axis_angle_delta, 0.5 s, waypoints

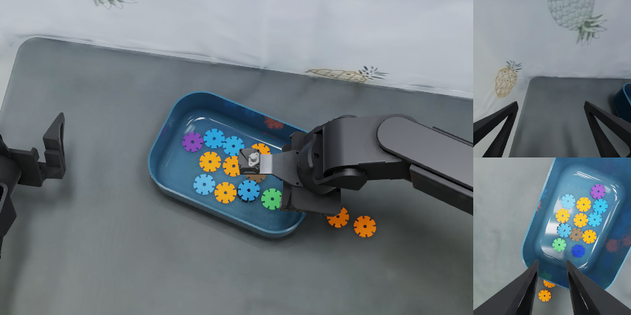R 390 -16 85, -7 34 -94, 99 12 -3, 40. L 436 353 114, 93 -2 -36, -1 -100 3, 99. Camera 100 10 1030, 33 5 -94, 15 -99 0

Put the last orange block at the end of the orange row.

right position: 1.5 4.9 -0.6; rotation: 0.34 -0.11 0.94 10.4; gripper: 4.0
left position: 0.0 0.0 0.0; rotation: 0.52 -0.83 -0.17 0.1
